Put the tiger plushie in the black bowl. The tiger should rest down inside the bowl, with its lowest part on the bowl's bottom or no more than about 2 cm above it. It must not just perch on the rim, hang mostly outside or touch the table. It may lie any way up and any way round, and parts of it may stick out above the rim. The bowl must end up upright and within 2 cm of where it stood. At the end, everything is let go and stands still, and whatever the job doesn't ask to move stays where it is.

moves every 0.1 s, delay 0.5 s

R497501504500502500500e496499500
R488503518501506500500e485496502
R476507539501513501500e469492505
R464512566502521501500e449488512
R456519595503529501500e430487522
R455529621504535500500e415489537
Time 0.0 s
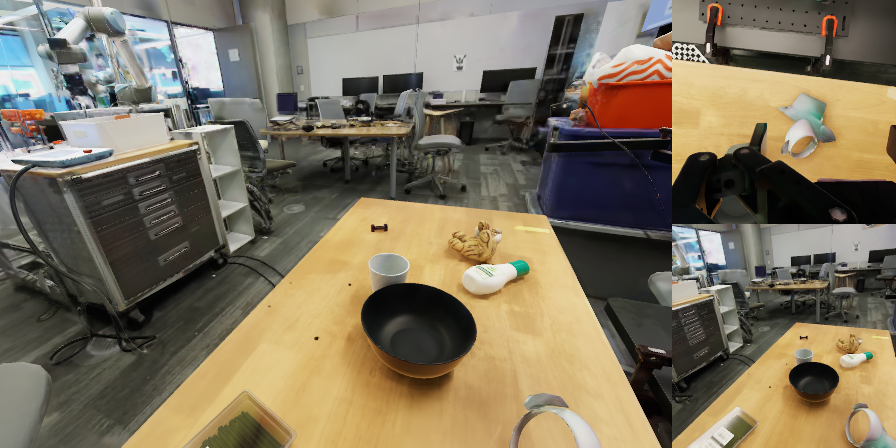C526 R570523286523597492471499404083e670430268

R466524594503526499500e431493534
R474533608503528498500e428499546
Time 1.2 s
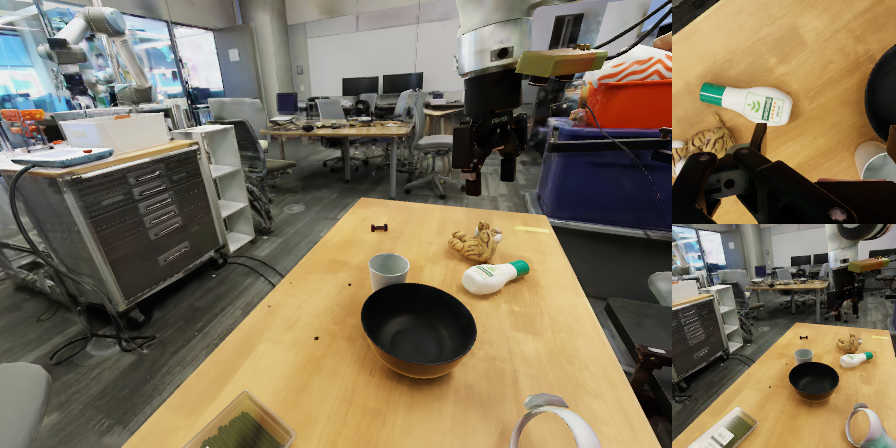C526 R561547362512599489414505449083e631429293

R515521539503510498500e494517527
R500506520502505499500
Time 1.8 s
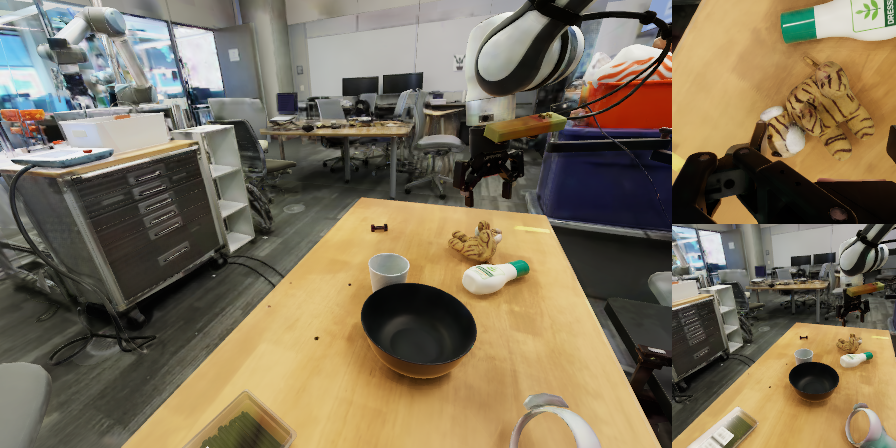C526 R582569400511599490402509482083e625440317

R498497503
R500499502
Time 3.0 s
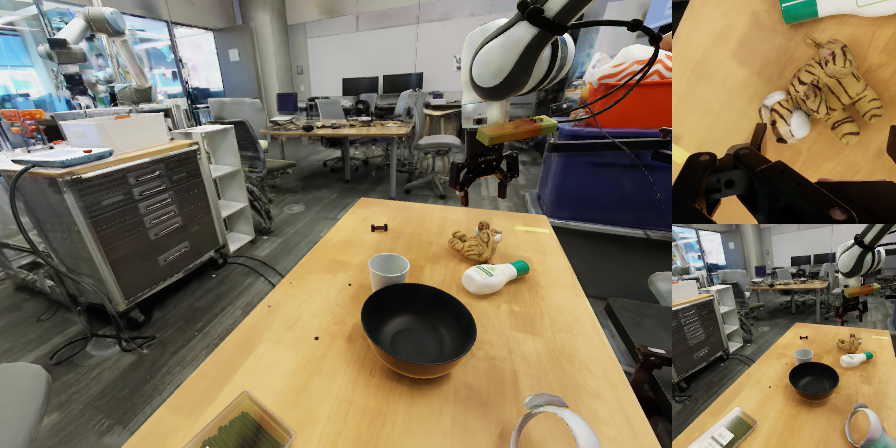C526 R581570404512599491402510485083e624442319

R503524494500503499480
R502522497501502500490
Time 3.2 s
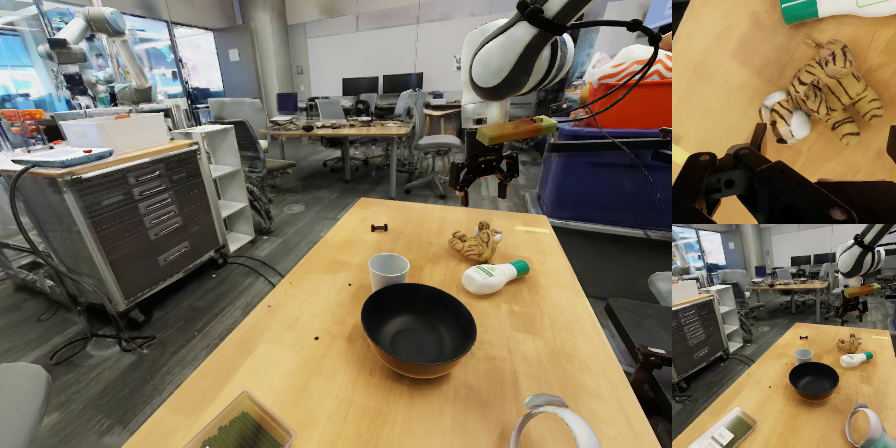C526 R581570404512599491402510485083e624442320

R501518499
R501516500
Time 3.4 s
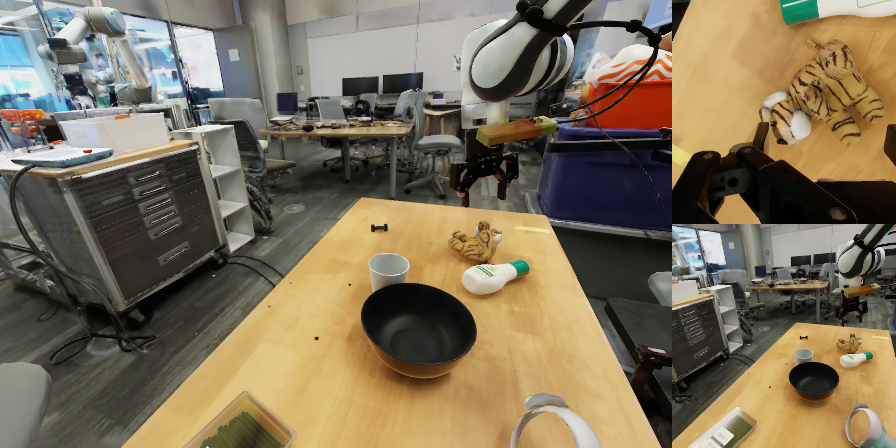C526 R581571404512599491402511486075e623442320

R502514500502501501500
R502513499
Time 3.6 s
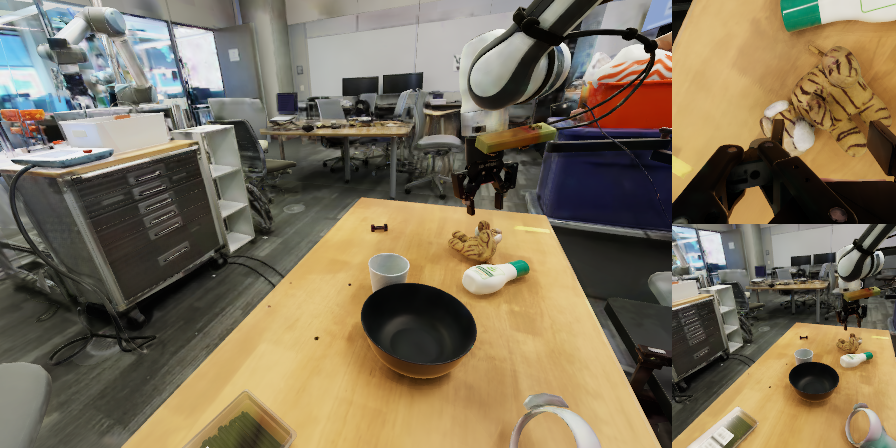C526 R582574402514598489402512487055e623444321

R503512500
R503512500503501501500
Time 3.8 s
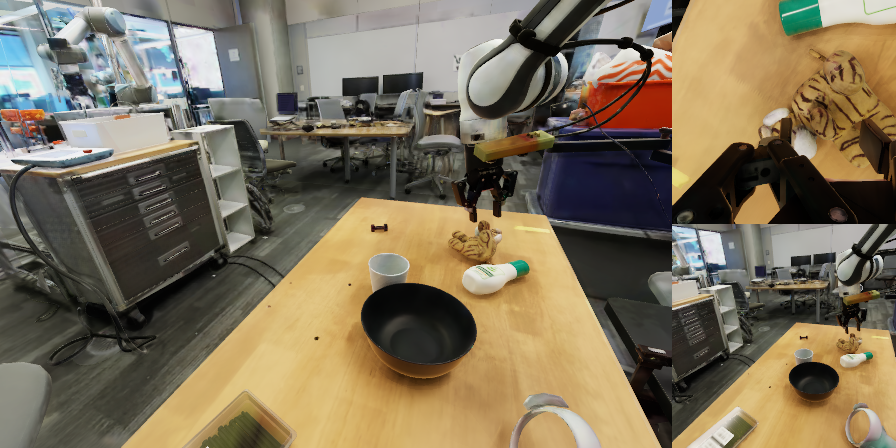C526 R583578402514598488402513488050e622445323

R503512500
R503510499
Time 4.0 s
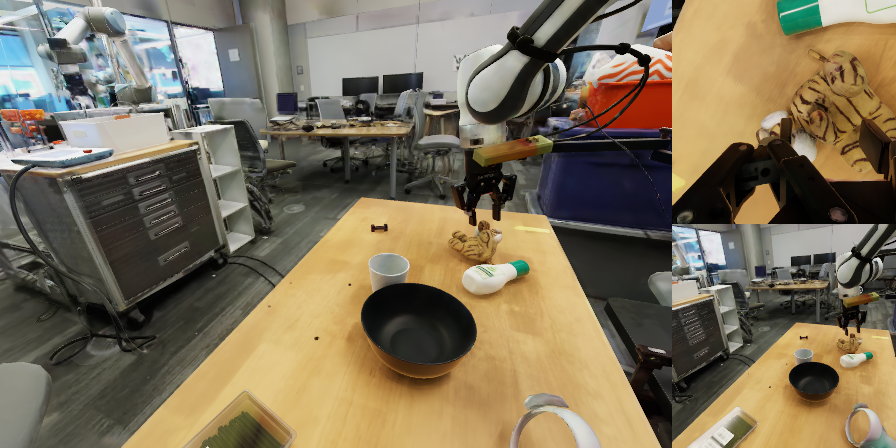C526 R582580402514598487402513488050e621446324

R503507499
R502504499
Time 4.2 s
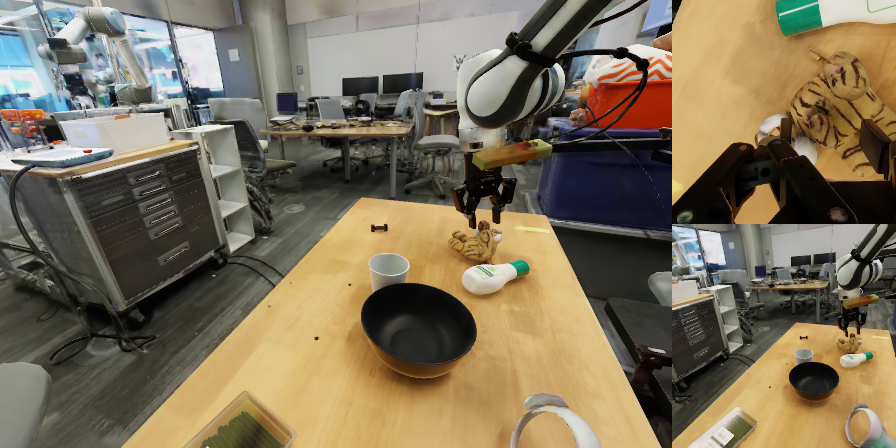C526 R583581401514598487402513489050e621446324

R502502499
R502502499
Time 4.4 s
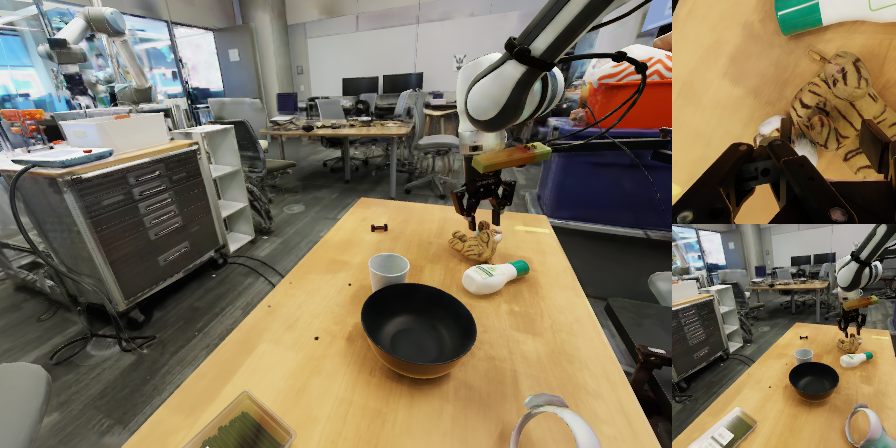C526 R583583402514598487401513489050e621447325

R503501498
R502500498
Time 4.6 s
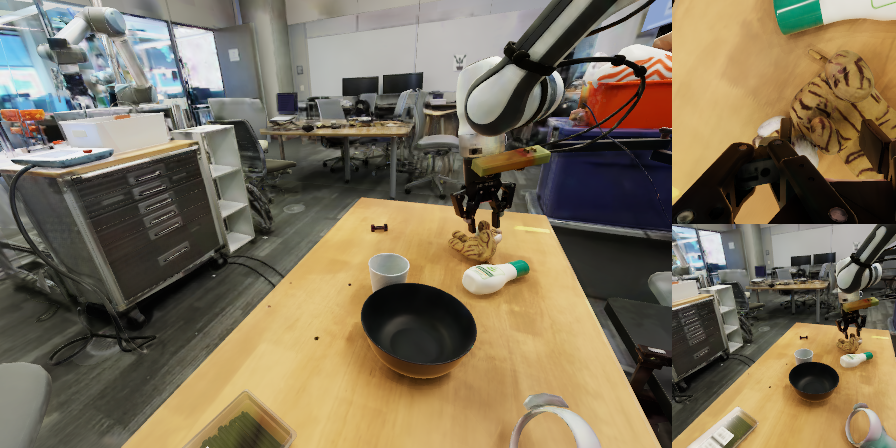C526 R583584402514598487401513489050e620447325

R501498498
R501496498
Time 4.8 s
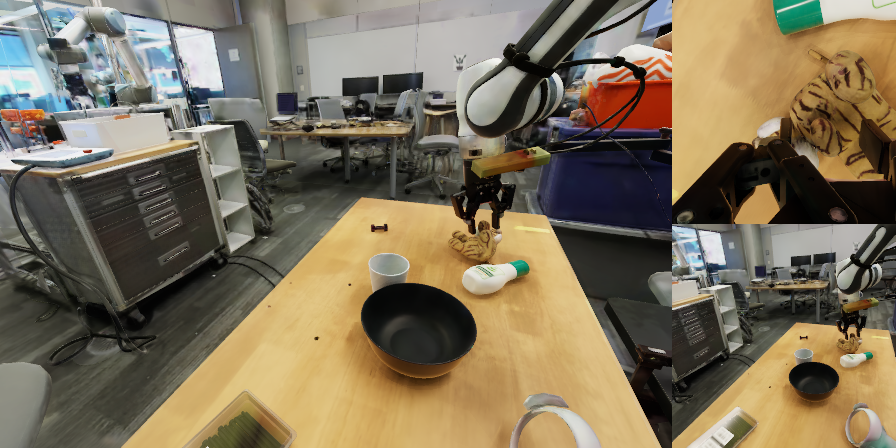C526 R583585402514598488401513489050e620448326

R500495498
R501496499
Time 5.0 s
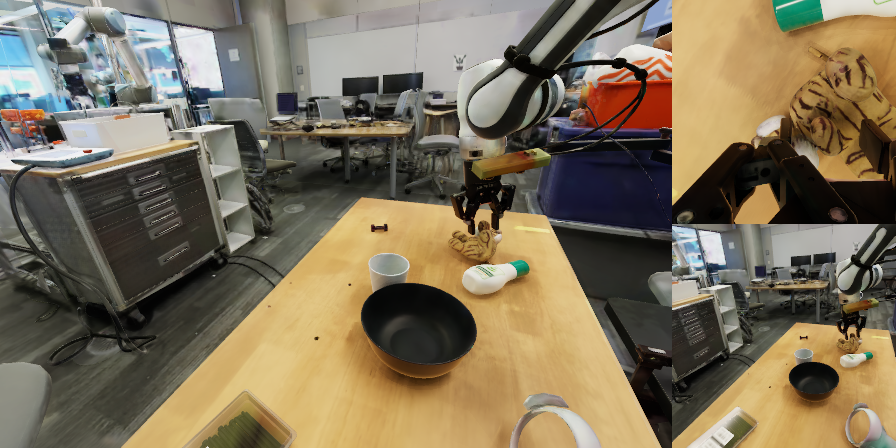C526 R583585402514598489401513490050e620448326

R501498499
hold
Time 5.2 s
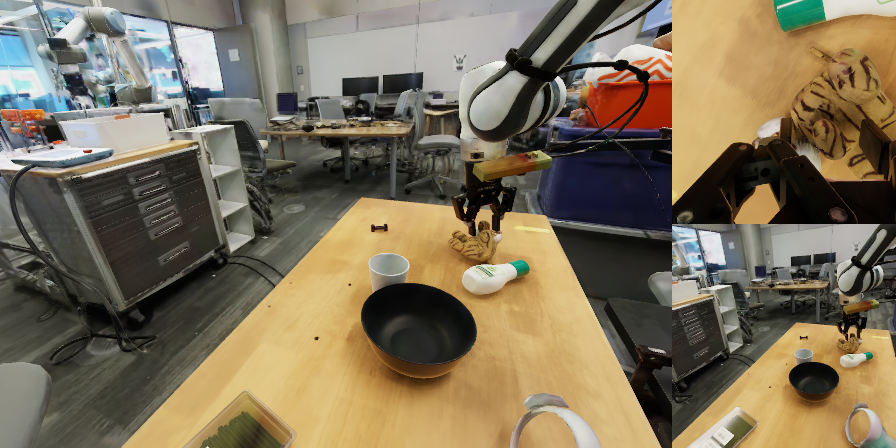C526 R583586402514599489401512490050e620448325

hold
hold
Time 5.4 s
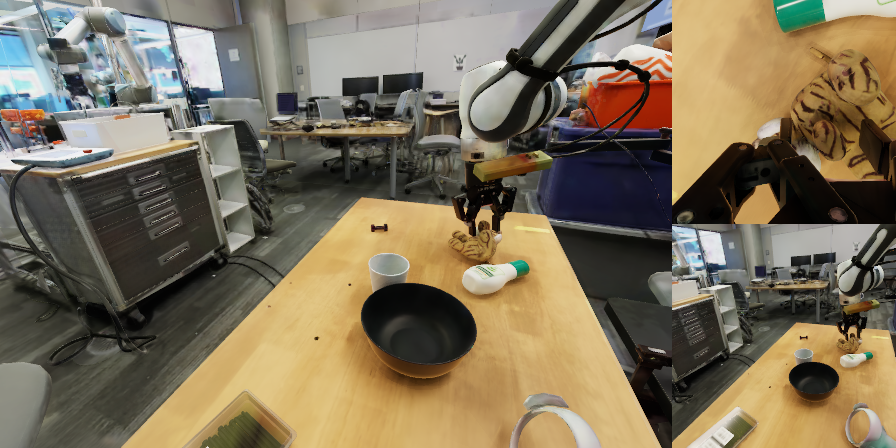C526 R583586402513599490401512490050e620447325

hold
hold
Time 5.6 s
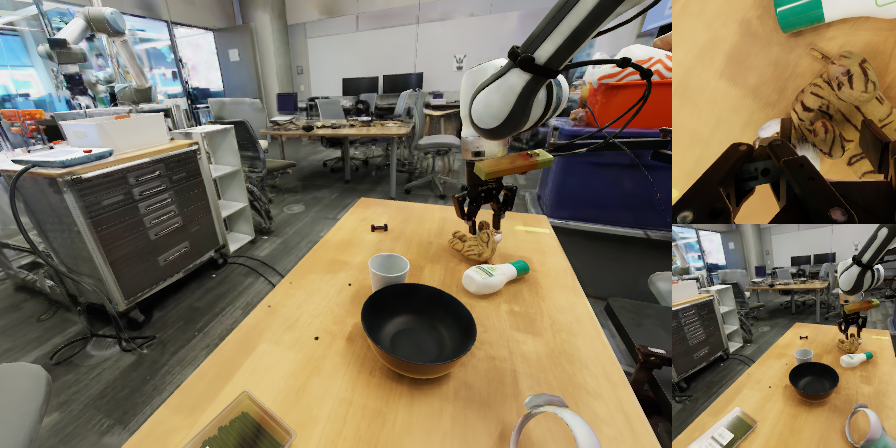C526 R583585401513599490401512490050e620447325

R499500501499501500460
R499500501499501500460
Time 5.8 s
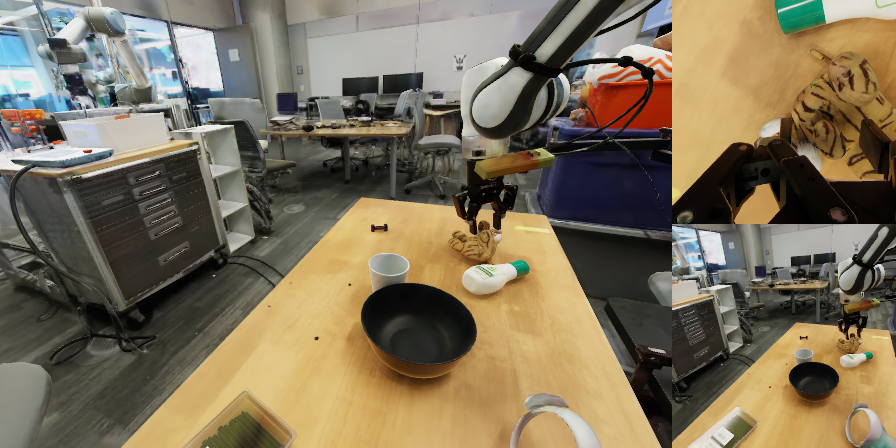C526 R583585401513599490401512490050e621447324

R499500501499501500460
R499500501499500500463
R499500501499500500473
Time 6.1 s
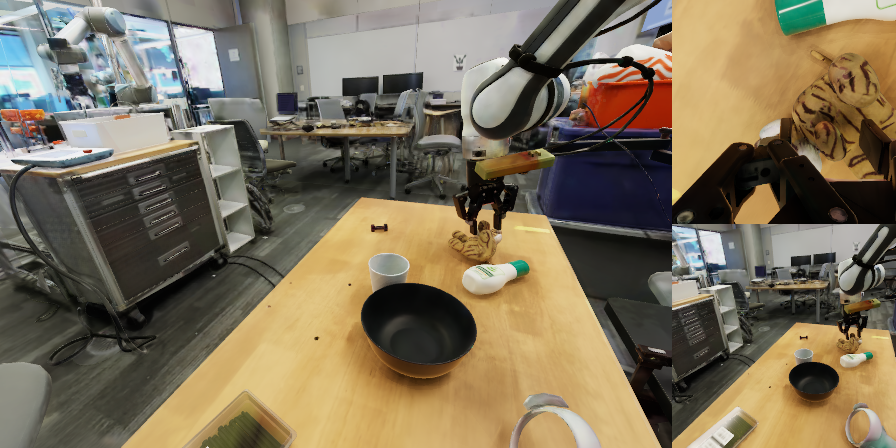C526 R584585401513599490401512490050e621446324

R499500501499500500479
R499500501499500500481
